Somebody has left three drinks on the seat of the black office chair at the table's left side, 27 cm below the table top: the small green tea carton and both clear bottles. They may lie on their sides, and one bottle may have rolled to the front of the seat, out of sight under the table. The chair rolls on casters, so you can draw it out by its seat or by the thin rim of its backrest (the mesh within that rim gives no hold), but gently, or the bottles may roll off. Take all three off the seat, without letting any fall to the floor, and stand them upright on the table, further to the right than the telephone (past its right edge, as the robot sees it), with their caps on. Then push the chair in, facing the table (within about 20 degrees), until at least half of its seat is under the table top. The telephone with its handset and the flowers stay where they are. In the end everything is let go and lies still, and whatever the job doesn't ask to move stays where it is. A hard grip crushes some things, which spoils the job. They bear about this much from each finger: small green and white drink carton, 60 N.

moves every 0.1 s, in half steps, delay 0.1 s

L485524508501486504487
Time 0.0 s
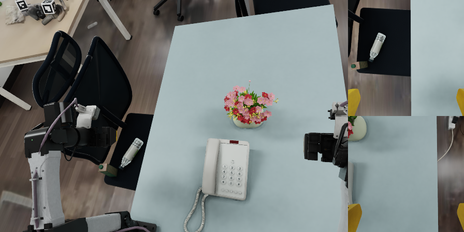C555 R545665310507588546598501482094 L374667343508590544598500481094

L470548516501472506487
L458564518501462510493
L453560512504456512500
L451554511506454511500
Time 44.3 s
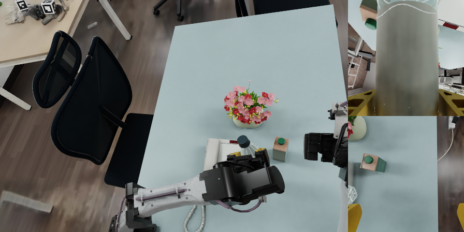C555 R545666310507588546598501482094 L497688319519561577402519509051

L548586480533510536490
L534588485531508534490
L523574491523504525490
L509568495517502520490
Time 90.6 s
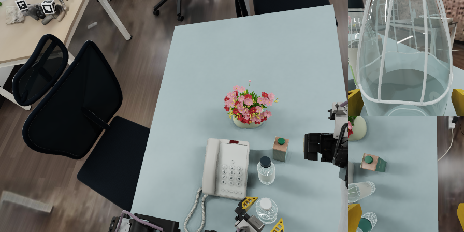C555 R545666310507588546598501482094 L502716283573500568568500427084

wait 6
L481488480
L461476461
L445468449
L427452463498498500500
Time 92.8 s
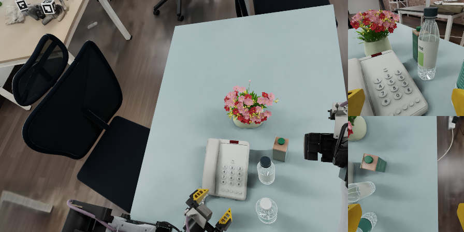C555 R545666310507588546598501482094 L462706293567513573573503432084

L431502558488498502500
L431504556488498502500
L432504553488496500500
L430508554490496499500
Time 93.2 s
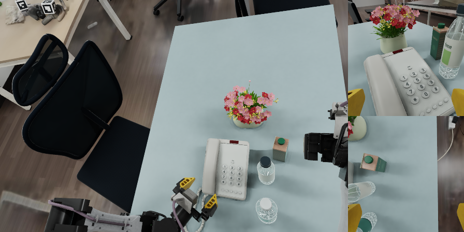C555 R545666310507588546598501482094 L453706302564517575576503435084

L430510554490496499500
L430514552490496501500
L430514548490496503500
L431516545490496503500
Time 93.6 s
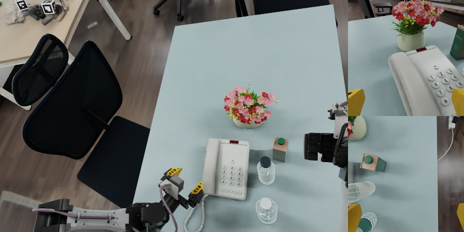C555 R545666310507588546598501482094 L441705312558521579580501440084

L431516543492496503500
L431518541492496503500
L433520539495496505500
L432520537495496505500
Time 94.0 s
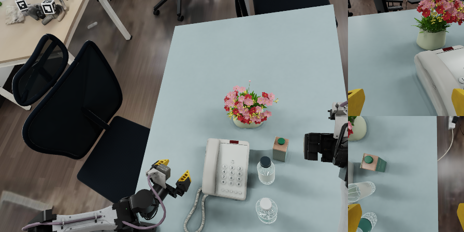C555 R545666310507588546598501482094 L429705322551524582585500447084

L432524535493496507500
L433524531493496507500
L435522527493496505500
L433524525493496505500
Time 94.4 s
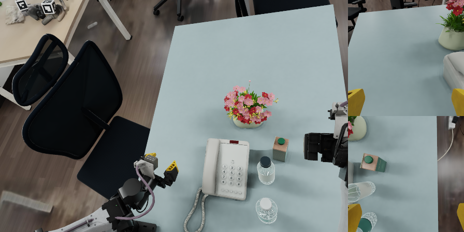C555 R545666310507588546598501482094 L416706331542527586590500456084

L436524523493496505500
L436524519493498505500
L435526515493498505500
L433520513495496505500
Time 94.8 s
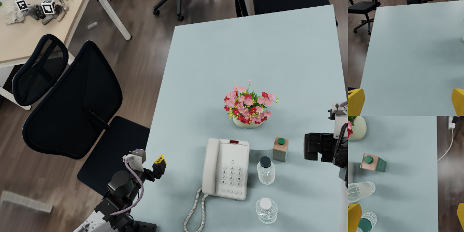C555 R545666310507588546598501482094 L401707338531531590594501467084

L437520510495498505500
L435520509492496503500
L437514508492496503500
L438508506494498503500
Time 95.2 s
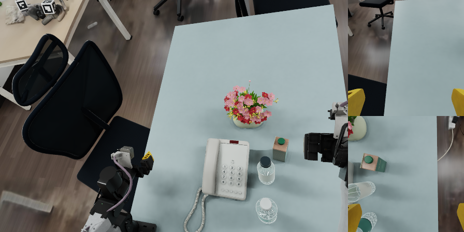C555 R545666310507588546598501482094 L388709341521535591597502476084

L438496506498498502500
L438490506500498502500
L439482508500500502500
L438480506500500502500
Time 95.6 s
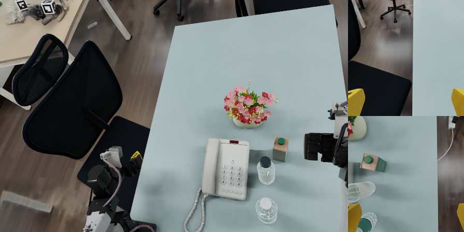C555 R545666310507588546598501482094 L372710343510539592599503488084

L436480504502500502500
L440480504502500502500
L438480502502502502500
L436474502504502501500
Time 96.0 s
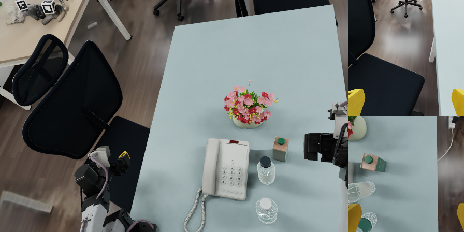C555 R545666310507588546598501482094 L359711344504543590600503495084

L434472503506502503500
L436472502506502503500
L434474501506502503500
L432472501508502503500
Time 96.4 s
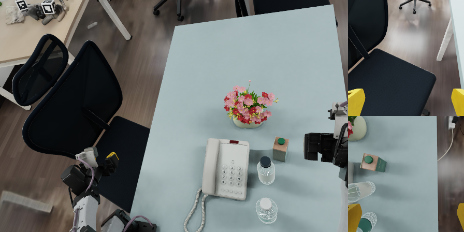C555 R545666310507588546598501482094 L344710344498545589600502502084

L429472499508502503500
L429472499508504503500
L431474499509504505500
L431476497509504505500
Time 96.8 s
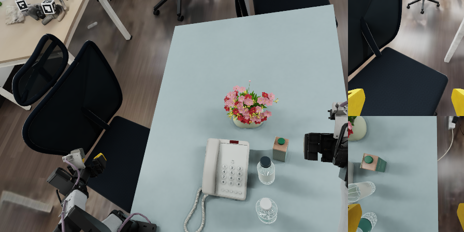C555 R545666310507588546598501482094 L329709343494545589600501507084

L429476495509504505500
L429474495510504503500
L429474495510504503500
L429476493510504503500
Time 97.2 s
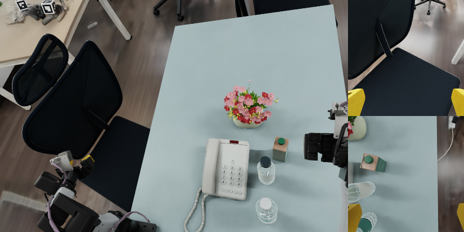C555 R545666310507588546598501482094 L317709342491544589600502509084

L430478493510502503500
L430480491510502501500
L428480491510504501500
L424480492510504501500
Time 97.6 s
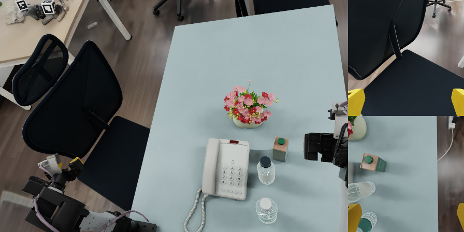C555 R545666310507588546598501482094 L302708341488542590599502512084

L426480492510504501500
L428482491510504501500
L430482491512502500500
L428484489512502498500
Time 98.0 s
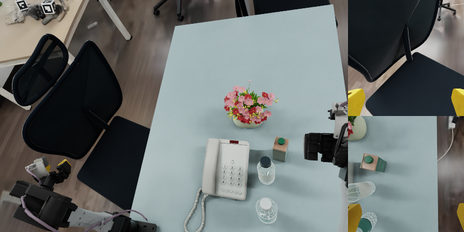C555 R545666310507588546598501482094 L288708340486539591599502514084

L426484490512502498500
L426482490512502498500
L428484491512502498500
L426486492512504498500
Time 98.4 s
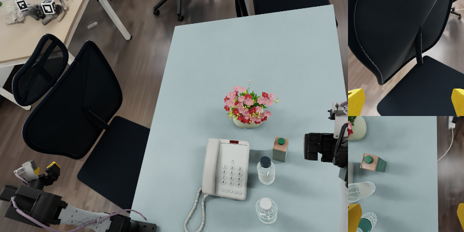C555 R545666310507588546598501482094 L271707339483535592599502517084

L427488494512502496500
L427490496512502496500
L427490498511502494500
L427490500511502494500
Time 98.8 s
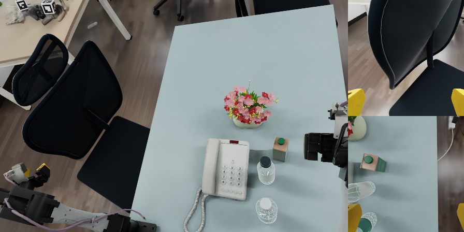C555 R545666310507588546598501482094 L257708339482532593598504518084

L428494507511502492500
L431498515511502492500
L440500520511500490500
L464500515509502491500
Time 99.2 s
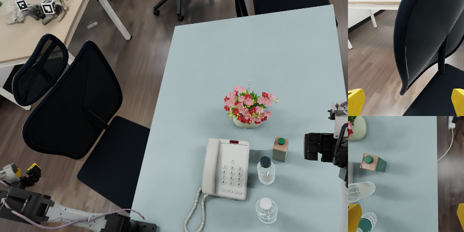C555 R545666310507588546598501482094 L243709341481529594598504519084

L479498525507502491500
L488494532505502493500
L493496535505502495500
L497500537503502496500
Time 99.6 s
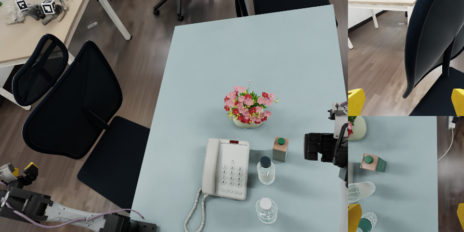C555 R545666310507588546598501482094 L239710344480527594598503520084

L496502531503502494500
L495502525503502494500
L495500521503500496500
L497500521
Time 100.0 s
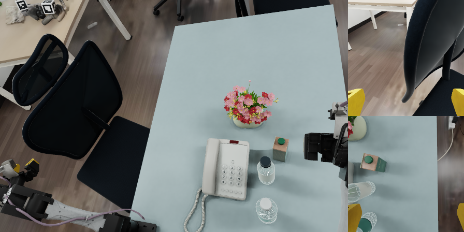C555 R545666310507588546598501482094 L238711348481527594598502519084

L497500523
L497498521501502494500
L500498514
L501496508
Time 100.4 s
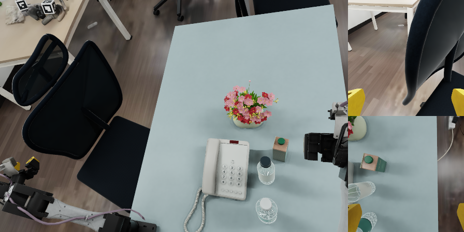C555 R545666310507588546598501482094 L237711350481527594598502519084

L505498505
L505498505
L505500505501502494500
L505500505501502494500
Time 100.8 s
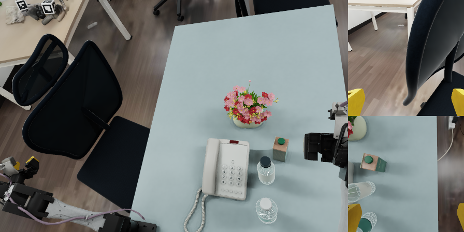C555 R545666310507588546598501482094 L237711351481527594598502520084

L505500505
L504500503
L504500501
hold
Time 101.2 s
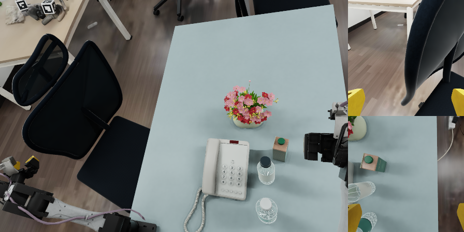C555 R545666310507588546598501482094 L237711351481527594598500520084

hold
hold
L502504530502500500495
L502510558502500500495
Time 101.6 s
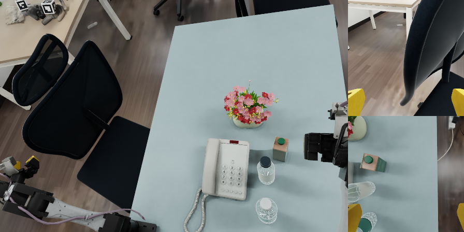C555 R545666310507588546598501482094 L237711352482527595598500519084

L502514564
L496516565
L487512552
L477508539499492504500
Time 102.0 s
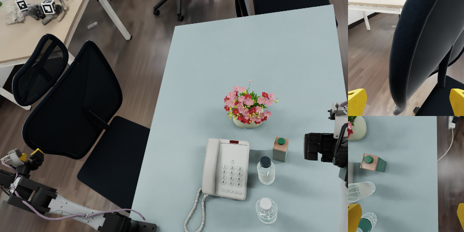C555 R545666310507588546598501482094 L239714363486526596599498515081

L481504525499492504500
L483504520499492504500
L482504518498492502500
L483504520498494502500
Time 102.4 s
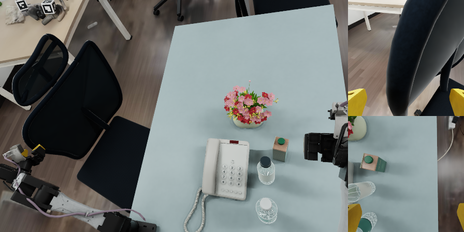C555 R545666310507588546598501482094 L238715368485526595599499516081

L484506518498494502500
L486508516498494502500
L488508514498494502500
L488508514498494500500
